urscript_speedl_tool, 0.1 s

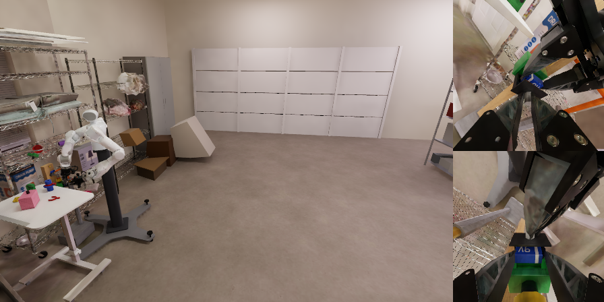R -1557 1093 2016, -14 98 -10, 45 -3 -89, 46. L -1518 1108 2033, -93 35 -6, -30 -70 64, 14. Camera 1026, 0 35 94, 100 0 0

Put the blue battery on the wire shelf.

speedl(in_tool([-0.010, 0.005, -0.112, 0.00, 0.00, 0.00]), a=5) # right
rq_move(255) # right
speedl(in_tool([0.000, 0.000, 0.000, 0.00, 0.00, 0.00]), a=5) # left
rq_move(255) # left
